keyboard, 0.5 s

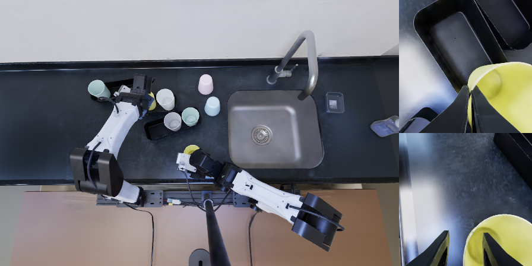R -58 793 61, -58 79 22, 23 -10 97, 32. L -268 776 306, -31 89 33, 53 -12 84, 5. Camera 875, -1 97 23, 100 2 0

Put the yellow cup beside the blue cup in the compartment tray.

L> a1 f1 x5
